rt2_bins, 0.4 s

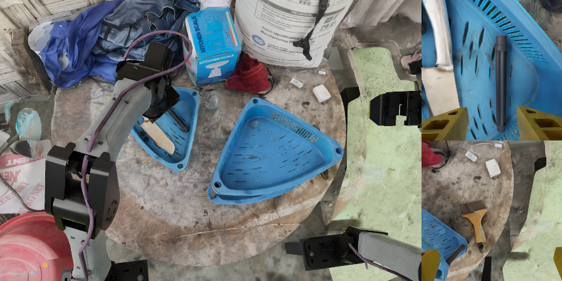R 277 -362 302, 46 -2 -89, -4 -100 0, 94. L 429 133 79, 22 -10 -97, 55 -81 20, 40. Camera 65 92 832, 32 -10 -94, -12 -99 7

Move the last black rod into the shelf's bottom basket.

0 128 128 128 128 128 128 0 138 128 109 121 123 130 187
